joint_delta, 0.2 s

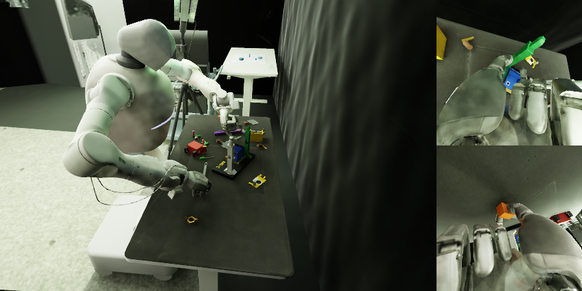R joints 48 -77 3 112 -114 -12 -22, 330 -232 19, 7 24 -97, -100 8 -5, 18, tips -49 -82 193, -47 -107 193, -28 -80 96, -7 -84 89, 10 -90 78. L joints 66 -47 12 90 132 -40 6, 509 78 149, 85 -40 -35, -48 -85 -20, 31, tips -44 74 195, -43 113 195, -26 77 97, -6 79 93, 13 85 83. Camera 473 -1095 816, -6 84 -53, 100 7 0

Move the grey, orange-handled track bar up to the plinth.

R501502500498501504500482 L500500500500500500500502t500500500i500499500l500500500
